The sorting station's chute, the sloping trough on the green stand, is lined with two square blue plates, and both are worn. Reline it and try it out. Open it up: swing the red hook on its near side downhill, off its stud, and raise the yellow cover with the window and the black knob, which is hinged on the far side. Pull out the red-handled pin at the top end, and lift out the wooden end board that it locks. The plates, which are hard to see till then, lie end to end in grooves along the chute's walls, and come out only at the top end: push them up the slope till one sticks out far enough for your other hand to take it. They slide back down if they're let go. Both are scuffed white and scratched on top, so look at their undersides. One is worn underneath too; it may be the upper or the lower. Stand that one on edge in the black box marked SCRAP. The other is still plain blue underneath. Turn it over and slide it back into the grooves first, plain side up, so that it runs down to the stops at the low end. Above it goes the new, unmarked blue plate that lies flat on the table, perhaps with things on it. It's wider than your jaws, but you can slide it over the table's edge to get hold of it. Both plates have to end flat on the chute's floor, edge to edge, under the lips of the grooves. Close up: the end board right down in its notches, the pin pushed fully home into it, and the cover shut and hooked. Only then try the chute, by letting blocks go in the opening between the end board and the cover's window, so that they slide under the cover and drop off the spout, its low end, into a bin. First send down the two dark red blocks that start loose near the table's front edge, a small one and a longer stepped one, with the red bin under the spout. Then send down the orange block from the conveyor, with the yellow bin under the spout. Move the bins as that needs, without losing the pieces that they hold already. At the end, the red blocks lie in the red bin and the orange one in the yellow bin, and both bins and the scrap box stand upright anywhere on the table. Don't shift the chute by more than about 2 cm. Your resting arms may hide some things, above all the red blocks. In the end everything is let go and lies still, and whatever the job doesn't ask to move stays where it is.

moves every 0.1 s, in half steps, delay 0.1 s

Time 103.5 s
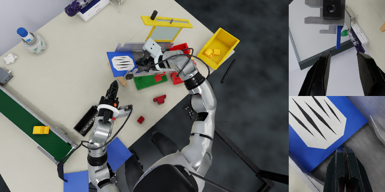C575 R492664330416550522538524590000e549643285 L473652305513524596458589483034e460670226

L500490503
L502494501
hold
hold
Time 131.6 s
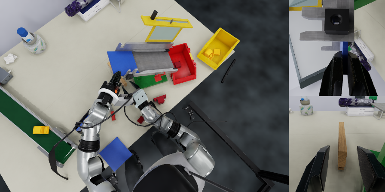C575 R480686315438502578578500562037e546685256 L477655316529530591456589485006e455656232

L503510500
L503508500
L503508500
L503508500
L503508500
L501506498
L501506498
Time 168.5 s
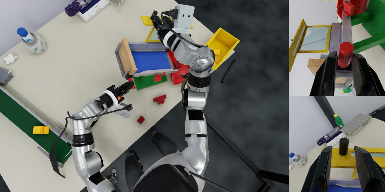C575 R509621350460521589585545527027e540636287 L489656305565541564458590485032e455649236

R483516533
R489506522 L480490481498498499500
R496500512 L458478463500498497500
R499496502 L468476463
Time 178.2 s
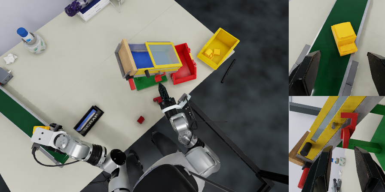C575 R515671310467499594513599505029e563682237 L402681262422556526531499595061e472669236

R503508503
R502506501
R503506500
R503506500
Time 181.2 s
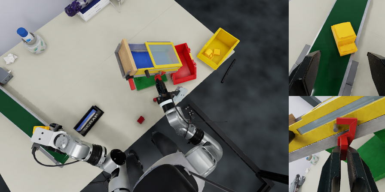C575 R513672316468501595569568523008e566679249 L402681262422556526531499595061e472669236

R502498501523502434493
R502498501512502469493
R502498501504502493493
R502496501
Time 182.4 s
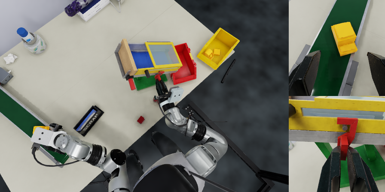C575 R514672316468500595586542529012e568675253 L402681262422556526531499595061e472669236

R500500500500500503513
hold
hold
hold
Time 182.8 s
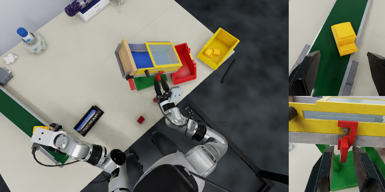C575 R514672316468499595586542529025e568675253 L402681262422556526531499595061e472669236

hold
R505504475498496499500
R512506450499492494500
R505504447504480488500
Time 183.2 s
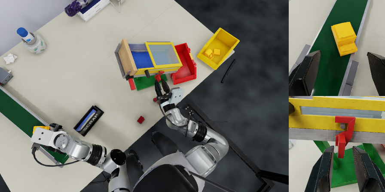C575 R516674312468502595587541529025e571674251 L402681262422556526531499595061e472669236

R491500457508468484500
R485504467508462481500
R487506471506460479500
R489510473504460480500
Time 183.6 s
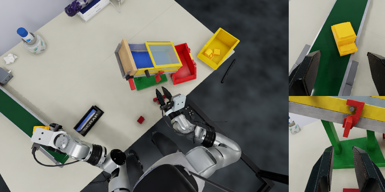C575 R515676305449504586583528548025e578667247 L402681262421556526531499595061e472669236

R490512474504460480500
R492512475502462481537
R496514476502462481537
R496516476501462480523
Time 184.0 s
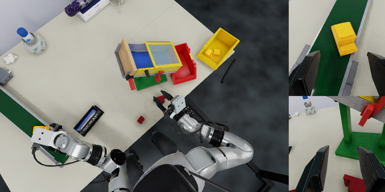C575 R513679300429511570571517569057e582658248 L402681262421556526531499595061e472669236

R496516479501462480505
R495516481501460480500
R497518482501462480500
R498518483501462480500
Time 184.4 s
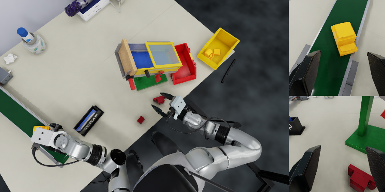C575 R512682296416521550552508585061e584650250 L402681262422556526531499595061e472669236

R497518485499462479500
R499518486499464476500
R497518487501464477500
R494518488501464477500
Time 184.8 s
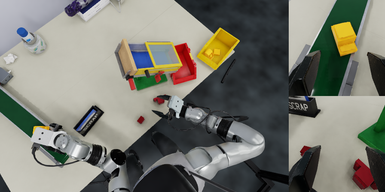C575 R511685292410533528530502595061e583645255 L402681262422556526531499595061e472669236

R493518489502466476500
R493518489503466474500
R494520488502466473500
R493518489503466474500
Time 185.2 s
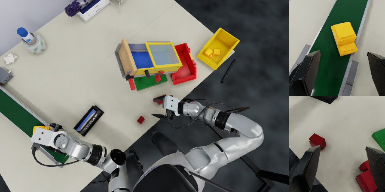C575 R509687289411546507507498600061e580641261 L402681262421556526531499595061e472669236

R493518489503466474500
R493520489503466474500
R493522489503466471500
R496524489502466468500
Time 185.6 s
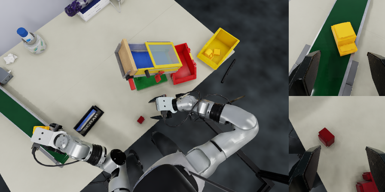C575 R505688286419557488482495598061e575639268 L402681262421556526531499595061e472669236

R500528487502468468500
R502528488502470468500
R502524491502476473500
R503518497503480477500
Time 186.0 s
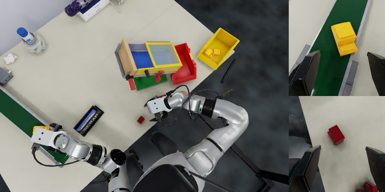C575 R503691283433569473460497592061e570643273 L402681262421556526531499595061e472669236

R501516498504482480500
R497512500505480481500
R494510498505480481500
R500508503504488485500
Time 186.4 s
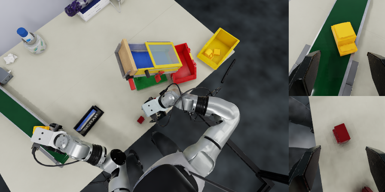C575 R502693281445577466447500585061e566646276 L402681262421556526531499595061e472669236

R502504507502496491500
R502500510
R497496510
R495494509
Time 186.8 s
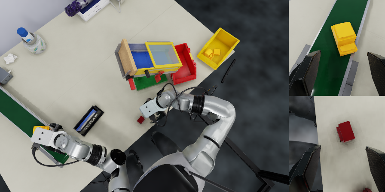C575 R503695281450579464445503583061e564647278 L402681262421556526531499595061e472669236

R495494509
R496494507
R496496505
R497496503
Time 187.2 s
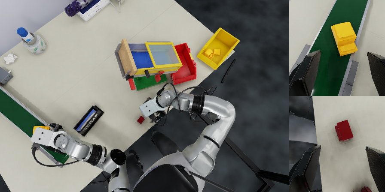C575 R502694282450579465445502584061e564647278 L402681262421556526531499595061e472669236

hold
hold
hold
hold
R485520490500490500487
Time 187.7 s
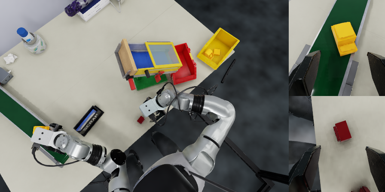C575 R502694282449579466446501584061e563648278 L402681262421556526531499595061e472669236

R470542480500480500487
R465556477501484498492
R474560479503492497500
R487540487
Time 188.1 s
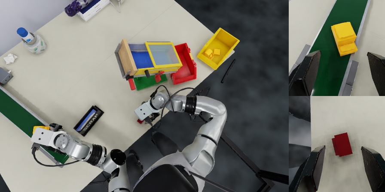C575 R496701278451578460439502579049e559653279 L402681262421556526531499595061e472669236

R498520496
R502506501501500498460
R500502497501498498460
R500502497501498498466
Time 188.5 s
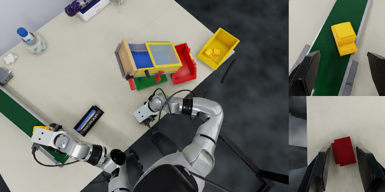C575 R496704278452579461439502579024e558656279 L402681262421556526531499595061e472669236

R500502497500498500477
R499502494500498500477
R498500496500498500477
R501454498500504500490
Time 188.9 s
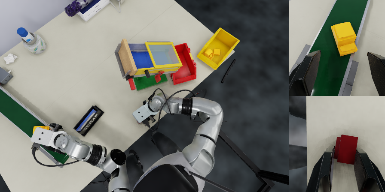C575 R496704277453579461438502579023e558654280 L402681262421556526531499595061e472669236

R501406498500510500490
R504372498497520500490
R507368498494530501490
R515370507495534503490
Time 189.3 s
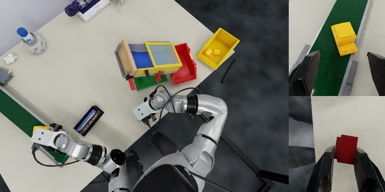C575 R496685279449579467447500585023e560646280 L402681262421556526531499595061e472669236

R519372515496534507490
R522376530498534512490
R524376540500532516490
R526384557500532518490
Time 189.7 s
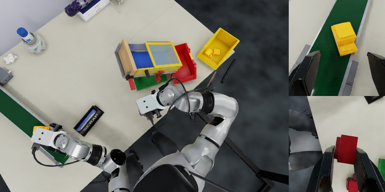C575 R500664283440577479464497593023e563635278 L402681262421556526531499595061e472669236

R527386568502530523490e518464478
R524402579505526525490
R524412591510526526490
R522432593511524522490
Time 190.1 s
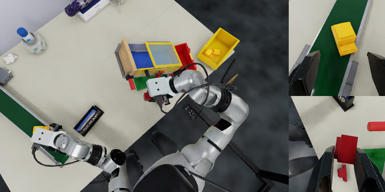C575 R504647294428569491479491597023e566630275 L402681262421556526531499595061e472669236

R519448590509522518490
R515470574506518512490
R511486576505516509490
R507492583505516509490
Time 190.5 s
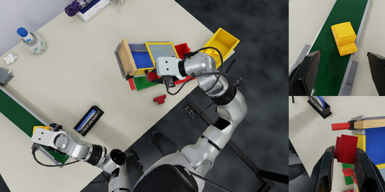C575 R506639307421562501489485598023e563630277 L402681262422556526531499595061e472669236

R507492570505514507490
R503504572505516504490
R496514577506516502490
R494512567506512502490
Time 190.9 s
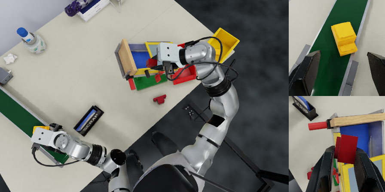C575 R504639319419558508497481598023e558631280 L402681262422556526531499595061e472669236

R494518567506514499490
R487526570505514497490
R486526558505510497490
R491524542504510495490
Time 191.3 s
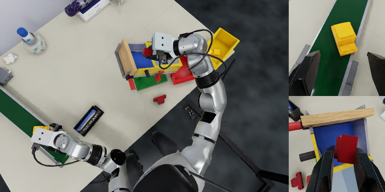C575 R501643330419557515503479598023e552633284 L402681262422556526531499595061e472669236

R491524526503506497490
R479532514
R474536507e499510502
R473536501e502510501
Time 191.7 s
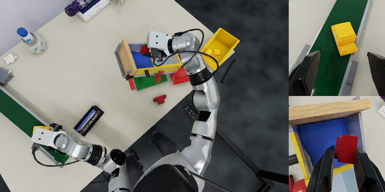C575 R499649334421559518506477597023e549635285 L402681262422556526531499595061e472669236

R480520496
R484518497
R484516497
R483516499
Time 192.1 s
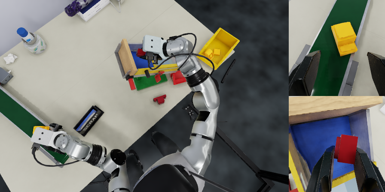C575 R496654333422559518505477597023e549637285 L402681262422556526531499595061e472669236

R486512499
R487510500
R488510498
R487508500
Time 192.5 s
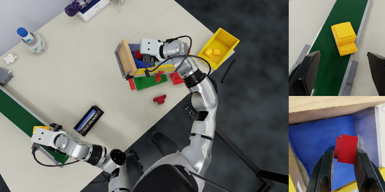C575 R494656333422560518505477597023e548638285 L402681262422556526531499595061e472669236

R488508498
R491502498
R496498499
R496494499
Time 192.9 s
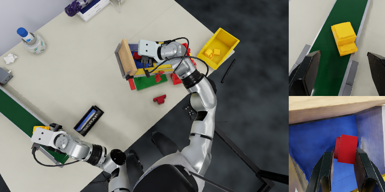C575 R492658333422560518505477597023e548639285 L402681262422556526531499595061e472669236

R497496500
R497496500
R499494502
R499494502
R498496499
R498498499
hold
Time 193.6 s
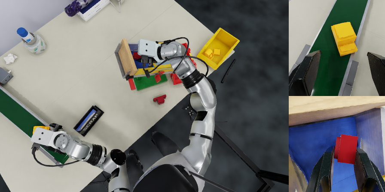C575 R492658333421559518505477597023e547639285 L402681262422556526531499595061e472669236

hold
hold
R502500501500502500514
R502500501500502500512
R502500501500500500509
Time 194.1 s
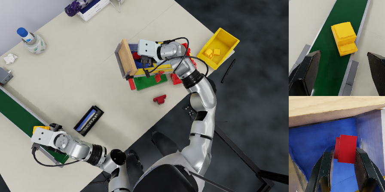C575 R492657333421559518505477597033e547639285 L402681262422556526531499595061e472669236

hold
hold
hold
R527464502
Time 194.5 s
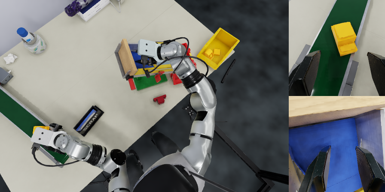C575 R492657333421559518505477597033e548638285 L402681262422556526531499595061e472669236

R553428502
R554426500499502502500
R542452496497504500500
R528474482495510503500
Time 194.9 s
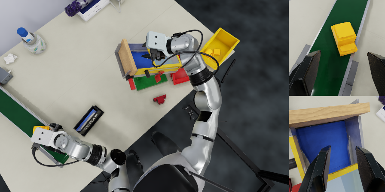C575 R500645333420557518506477597033e551634284 L402681262422556526531499595061e472669236

R518476471492516509500
R512476448489518517500
R510476434486522520500
R517482429486518517500
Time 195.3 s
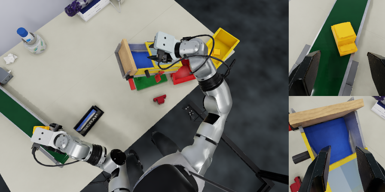C575 R505643328420554527521483596033e559632280 L402681262422556526531499595061e472669236

R515486427487510516500
R519492438491504511528
R518494443494500511528
R526498446496496507516
